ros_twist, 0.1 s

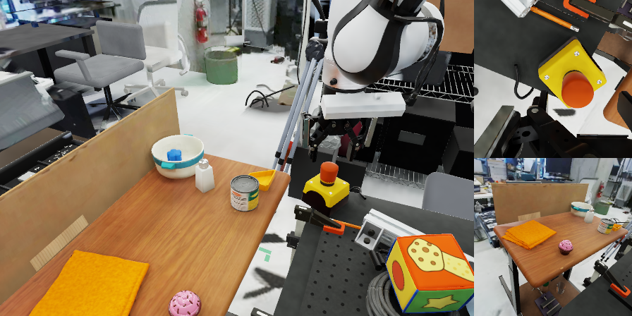R 327 -212 112, 0 -1 -100, 90 45 -1, 74. Camera 254 422 507, 36 -76 -55, -90 -43 0

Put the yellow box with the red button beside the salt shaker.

twist: {linear: {x: 0.000, y: 0.000, z: 0.000}, angular: {x: 0.00, y: 0.00, z: 0.00}}
gripper: {position: 0.074}
